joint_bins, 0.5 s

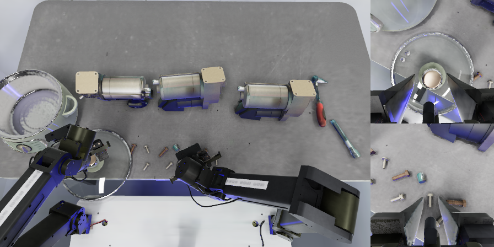R joints 67 93 35 0 26 31, 202 -26 23, 57 27 -78, 45 -89 2, 29. L joints -16 56 36 -54 -15 -45, 187 288 84, 29 17 -94, 48 -88 -1, 64. Camera 9 -13 861, 35 0 -94, 0 -100 0

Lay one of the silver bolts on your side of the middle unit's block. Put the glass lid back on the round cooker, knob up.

126 139 127 142 127 126 81 124 132 119 140 127 125 185
